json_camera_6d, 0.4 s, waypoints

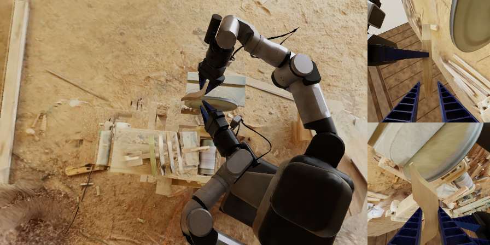R 86 -135 1057, -20 57 79, 70 65 -30, 27. L 79 -72 1020, -39 -79 47, -19 57 80, 33. Camera 1172, 0 -16 -99
{"right": {"position": [0.086, -0.135, 1.057], "rotation": [0.692, -0.494, 0.527, 0.695, 0.652, -0.301], "gripper": 0.027}, "left": {"position": [0.079, -0.072, 1.020], "rotation": [0.901, -0.217, 0.376, -0.194, 0.573, 0.797], "gripper": 0.033}}

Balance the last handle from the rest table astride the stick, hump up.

{"right": {"position": [0.086, -0.135, 1.057], "rotation": [0.692, -0.493, 0.528, 0.695, 0.653, -0.301], "gripper": 0.000}, "left": {"position": [0.061, -0.106, 1.040], "rotation": [0.906, -0.210, 0.368, -0.190, 0.574, 0.796], "gripper": 0.038}}
